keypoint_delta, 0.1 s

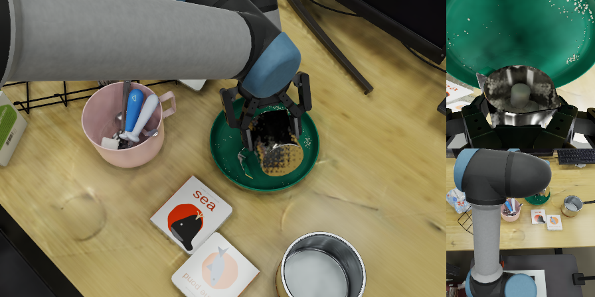R 78 639 347, 18 72 -67, 97 0 25, 67. Camera 704, 0 89 46, 100 0 0

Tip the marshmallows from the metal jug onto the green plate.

R500507502518487491488488484
